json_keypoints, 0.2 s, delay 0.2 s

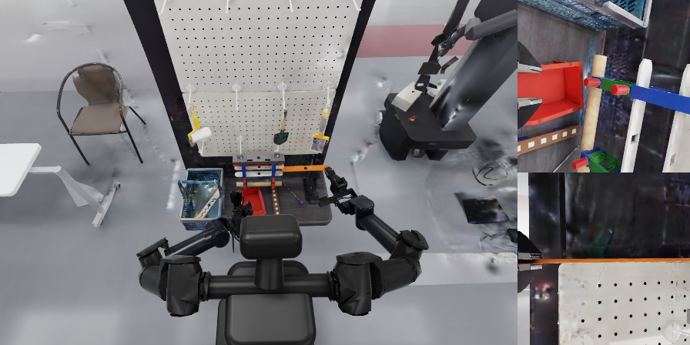R 598 -315 260, 93 36 0, 0 0 100, 5. L 451 94 189, 79 -6 -61, 6 -98 17, 25. Camera -156 18 1342, 57 1 -82, 0 -100 -1
{"right": {"points": [486.4, -358.1, 260.6, 598.2, -314.8, 248.1, 598.3, -314.7, 272.6]}, "left": {"points": [355.9, 101.0, 262.0, 452.0, 71.5, 192.6, 449.5, 115.7, 184.9]}}

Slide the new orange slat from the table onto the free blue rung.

{"right": {"points": [486.6, -359.6, 260.1, 598.4, -316.3, 249.6, 598.5, -316.2, 269.6]}, "left": {"points": [360.5, 95.1, 260.9, 453.8, 73.3, 185.1, 452.4, 119.1, 183.9]}}
